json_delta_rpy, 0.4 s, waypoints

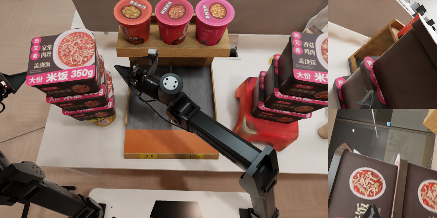R 416 198 342, 47 87 11, 17 3 -98, 0. L 382 458 350, 76 -61 -24, -28 -63 72, 0. Camera 60 46 873, 39 1 -92, 3 -100 0

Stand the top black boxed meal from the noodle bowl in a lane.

{"right": {"position": {"x": 0.7, "y": 5.3, "z": 9.3}, "rotation": {"roll": 2.6, "pitch": 0.2, "yaw": 1.1}}, "left": {"position": {"x": 3.7, "y": -5.2, "z": 7.8}, "rotation": {"roll": -1.9, "pitch": -1.1, "yaw": -1.8}}}
